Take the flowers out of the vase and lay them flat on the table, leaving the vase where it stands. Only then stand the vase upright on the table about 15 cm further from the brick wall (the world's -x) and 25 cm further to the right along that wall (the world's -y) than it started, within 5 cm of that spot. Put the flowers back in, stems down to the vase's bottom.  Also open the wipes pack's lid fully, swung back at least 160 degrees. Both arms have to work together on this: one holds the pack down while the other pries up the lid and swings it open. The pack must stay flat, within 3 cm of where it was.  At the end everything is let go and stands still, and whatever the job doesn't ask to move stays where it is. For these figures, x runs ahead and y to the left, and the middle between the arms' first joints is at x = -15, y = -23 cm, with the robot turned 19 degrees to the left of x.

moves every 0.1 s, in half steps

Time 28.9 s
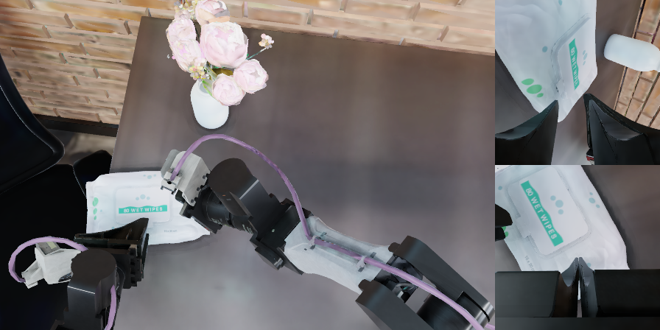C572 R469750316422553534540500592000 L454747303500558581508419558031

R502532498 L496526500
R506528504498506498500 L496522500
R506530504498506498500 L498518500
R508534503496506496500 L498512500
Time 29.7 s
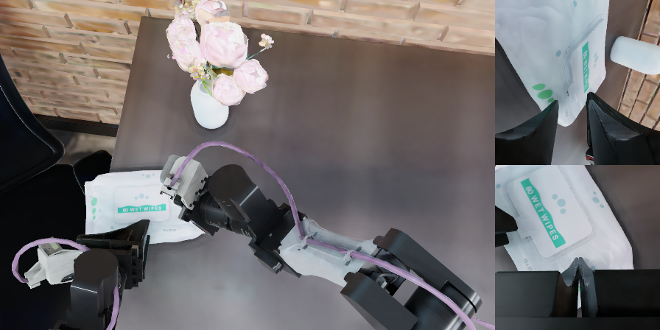C572 R468752316420549535539499592000 L454750303500559581508420559031

R514532499493506491500
R514530499493506491500
R514530497492506493500
R512528497492506493500
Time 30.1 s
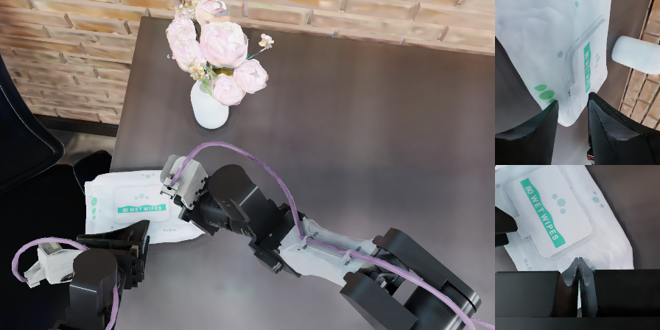C572 R468752316420549535540499592000 L453750303500560580509420559031

R512528497492506493500
R512528495492504493500
R512528497493504491500
R512528495495504492500
R512528497494504494500
R512528497495504492500
R514528495493504491500
R514528495493504491500
R512528495495504492500
R512528497495504492500 L500498502
R514528495493504491500 L500498504
R514528495495504492500 L499498510
R512528495495504492500 L499496516
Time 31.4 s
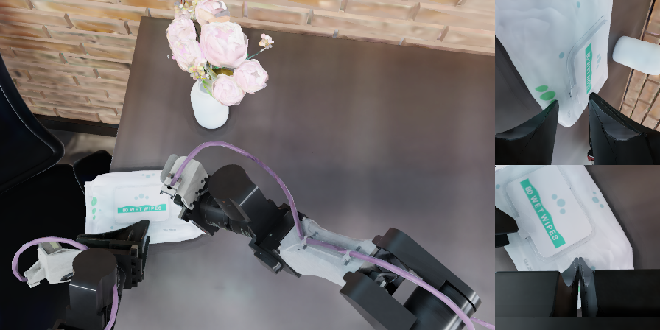C572 R468752316420549535540500592000 L453751303501560580509420560030

R512528495493504491500 L498494520
R512526497494504494500 L496490524
R510518497496504496500 L496484528
R510514497 L495480532506498500500
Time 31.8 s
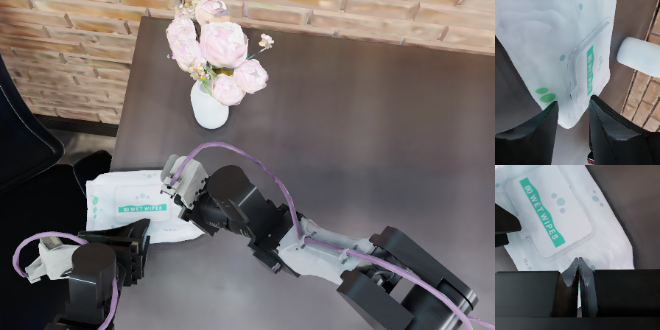C572 R468753317421550536541500591000 L453752305502562578509422562030

R508514495 L495480532506498502500
R508514495 L496480530506498502500
R507514492 L496480524506498502500
R507514491496498498500 L494480520508496501500
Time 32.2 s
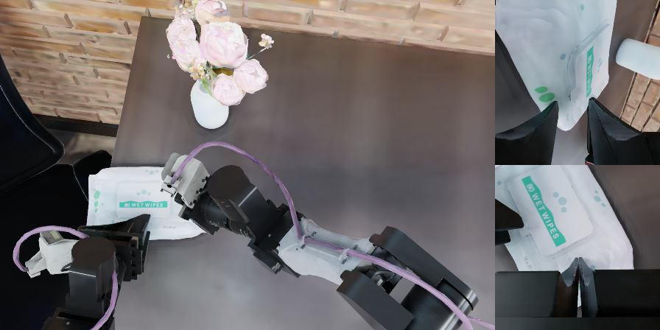C572 R468753318422551538543499590000 L453752306502562578509422562030

R507514491496498498500 L494480520508496501500
R507514491496498498500 L495480518506496500500
R507514491494498496500 L495480518506496500500
R507514491494498496500 L497476518506496500500
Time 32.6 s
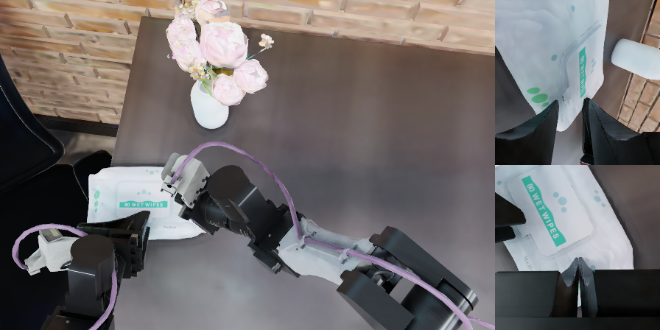C572 R468753318422551538543499590000 L453750308502561579509421560030

R505514490 L497476514
R505514490 L497478508
R507514491 L499472510
R505514490 L501464512
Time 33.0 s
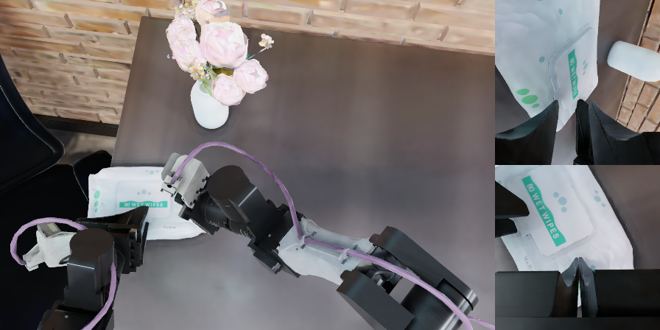C572 R468753318422551538543499590000 L453748309501562579509422561030

R505514490 L498452522
R505514490 L498448528504498500500
R505514490 L493446540498496500500
R505514490 L490448547494496500500
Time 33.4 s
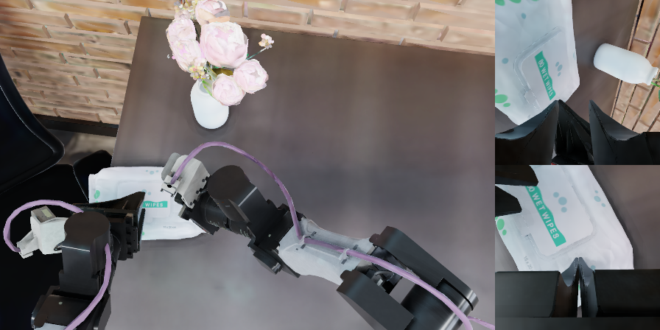C572 R468753318422551538543499590000 L452741314499562578508422562030

R505514490496496498500 L486458555492496499500
R505514490496496498500 L485470557490496499500
R507514491496498498500 L489486559488498499500
R507514491496498498500 L493496562488498497500
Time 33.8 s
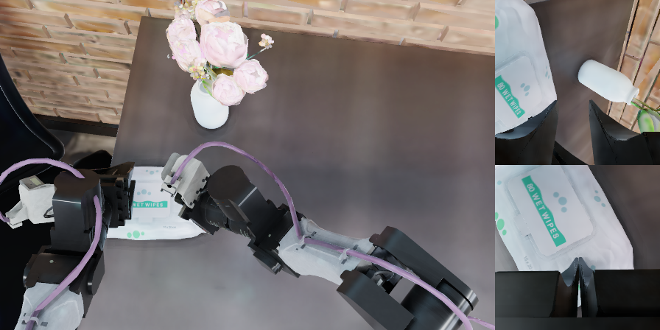C572 R468753318422551538543499590000 L448737325495567574505426567030

R507514491496498496500 L495512558486498497500
R507514491494498496500 L498522556486498497500
R505514490496496498500 L498536548486498497500
R505514490496496498500 L497546542486498497500
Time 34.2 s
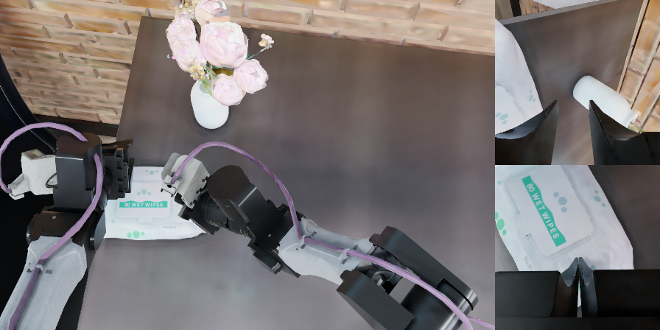C572 R468753318422551538543499590000 L446741335493572569504431573030

R507514491496498498500 L498550528486496495500
R507514491496498498500 L498548520488496495500
R507514491496498496500 L501532512492496495500
R507514491494498496500 L503518508496498496500
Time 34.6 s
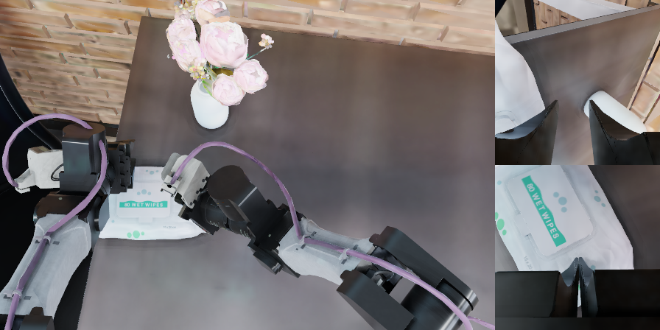C572 R468753318422551538543499590000 L446749337493577563503437578030

R507514491496498498500 L505504508
R505512490496496498500 L505498508
R505514490496496498500 L506496506
R507514491 L506496504
R507514491496498498500 L506496504
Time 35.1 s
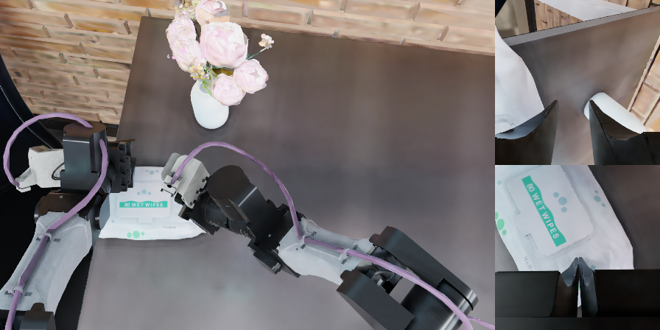C572 R468753318422551538543499590000 L446750338493577563503437578030

R507514491496498496500 L506498502
R507514491494498496500 L504498502
R505514490496496498500
R505514490496496498500
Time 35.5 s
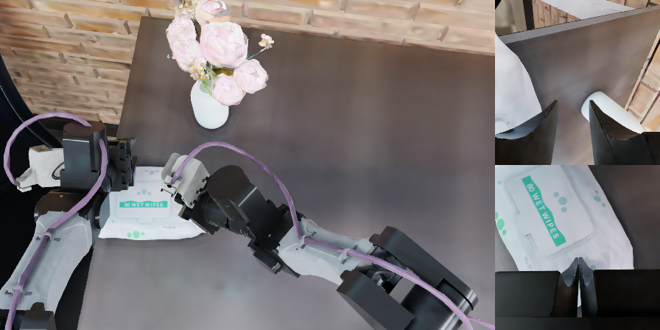C572 R468753318422551538543499590000 L446750338493577563501437577030

R507514491
R507514491496498498500
R507514491496498498500
R507514491496498498500
R507514491494498496500 L506496494
R507514491494498496500 L511490489504502500500
R507514491 L522478472510504501500
R507514491 L530466456516506501500
R507514491 L532468424516508501500
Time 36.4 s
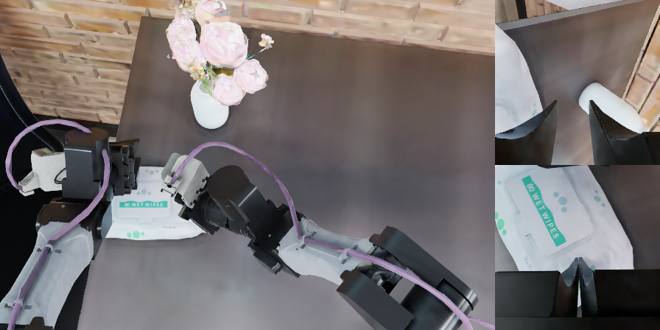C572 R468753318422551538543499590000 L449746336496573568502432573030

R505514490 L525476408518508503500
R507514491 L516494393516506503500
R507514491 L511504389514506505500
R507514491 L509508386512504505500
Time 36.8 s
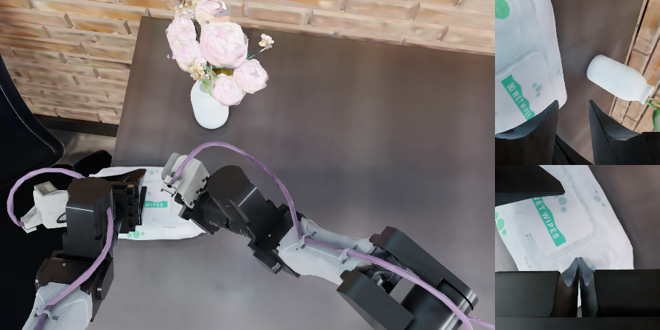C572 R468753318422551538543499590000 L452743320499566575505425566030

R505512490 L507508388514504505500
R505512490 L503516406512504505500
R505514490 L500526426510502505500
R505514490 L496542454
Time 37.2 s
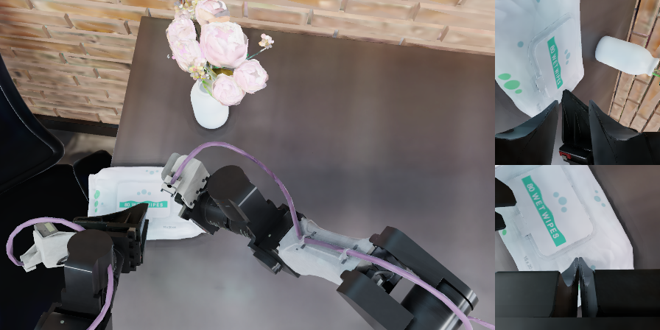C572 R468753318422551538543499590000 L454743308501559581507419559030

R505512490 L492550469
R505512490 L491548481496498504500
R505512490 L491550483492498505500
R505512490 L493542483492500505500
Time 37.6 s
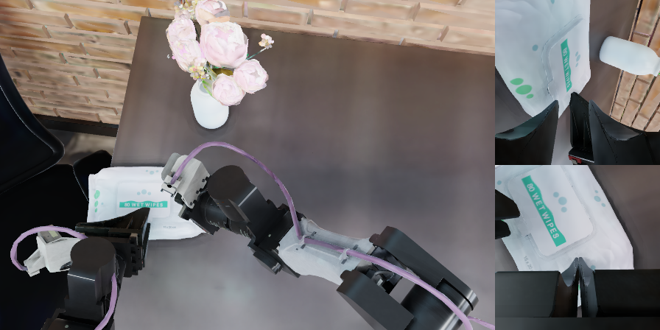C572 R468753318422551538543499590000 L454747308501558582507419558030

R505512490 L493536481494500506500
R505512490 L494530479496500504500
R505512490 L494530479494500504500
R505512490 L494528479494500506500
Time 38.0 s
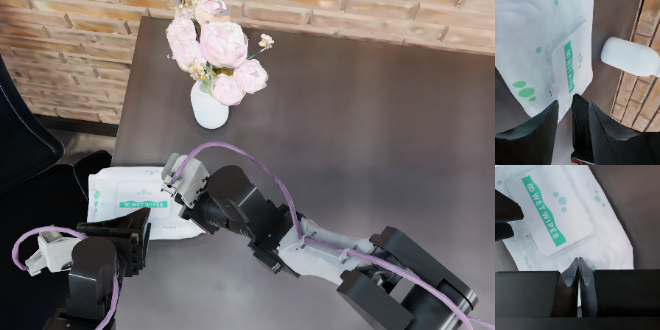C572 R468753318422551538543499590000 L454748308501558582507418557030

R505512490 L494526479494500506500
R505514490 L494524479494500504500
R505512490 L493524481496500504500
R505512490 L495518484
